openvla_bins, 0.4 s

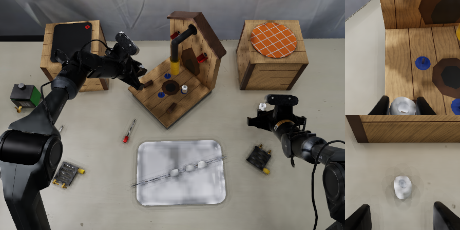R 297 -7 891, -1 -35 94, 100 -2 0, 49. L -98 -141 871, 55 -9 83, 62 71 -33, 18. Camera 852, -1 -45 -89

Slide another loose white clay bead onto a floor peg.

128 128 128 128 128 127 130 162 124 155 135 154 145 37
